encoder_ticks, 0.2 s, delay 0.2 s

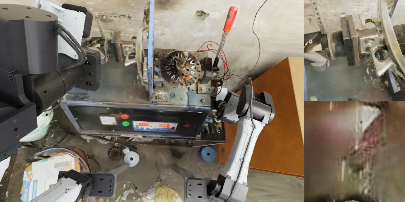R joints -20 175 80 42 -16 -17, 442 -344 -308, 62 6 -78, 4 -100 -4, 22. L joints -21 76 102 -70 -8 -8, 311 138 366, 72 -13 -68, -17 -99 1, 0. Camera 117 -1 710, 28 1 -96, 5 -100 0
1820,4044,2953,2522,1871,1859,22,1813,2913,3211,1255,1959,1959,0

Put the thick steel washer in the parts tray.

1827,4047,2961,2556,1889,1864,17,1813,2913,3211,1255,1959,1959,0
